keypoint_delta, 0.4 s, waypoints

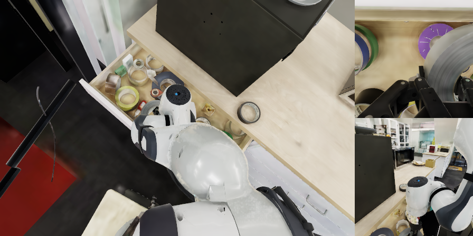R 78 880 195, 0 100 -3, -77 2 64, 36. Camera 811, 14 96 25, 99 -15 0

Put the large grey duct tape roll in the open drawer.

R513547533452496490507496443
